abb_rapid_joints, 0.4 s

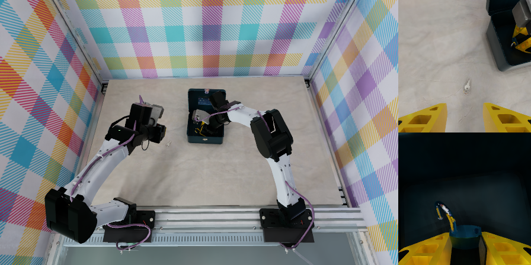R joints 30 131 93 -29 -28 -44, 408 13 26, 8 59 -81, 99 -17 -3, 24. L joints -21 69 57 -39 -3 -2, 309 192 199, 60 -19 -78, -31 -95 -1, 31. Camera -165 9 966, 51 2 -86, -1 -100 -3
T_ROB_R: MoveAbsJ [30.4,131.3,93.3,-28.6,-28.2,-44.4], vmax, fine, tool0;
T_ROB_R: g_MoveTo 24.0;
T_ROB_L: MoveAbsJ [-20.6,69.3,57.3,-39.0,-2.5,-2.5], vmax, fine, tool0;
T_ROB_L: g_MoveTo 31.1;

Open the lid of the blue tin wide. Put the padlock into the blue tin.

T_ROB_R: MoveAbsJ [30.6,131.1,92.8,-26.3,-28.2,-44.2], vmax, fine, tool0;
T_ROB_R: g_MoveTo 7.7;
T_ROB_L: g_MoveTo 31.8;
